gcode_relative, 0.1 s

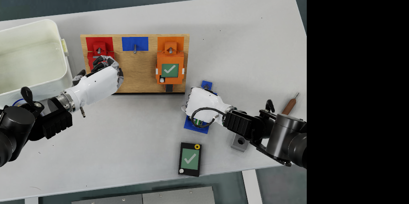R 467 -168 10, 0 0 -100, 34 94 0, 69, tips -68 106 178, -73 191 189, -67 123 143, -86 121 132, -107 126 124. L 539 100 175, 70 4 -71, 1 -100 -5, 83, tips 28 92 189, 28 204 194, 40 128 150, 61 130 141, 81 136 135. Camera 92 -1 1117, 35 -3 -94, -8 -100 0

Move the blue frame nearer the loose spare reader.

T1 G91 G1 X-3.7 Y0.7 Z11.5 A0.0 B0.1 C0.1 S52.3
T2 G91 G1 X0.0 Y0.0 Z0.0 A0.0 B0.0 C0.0 S89.0
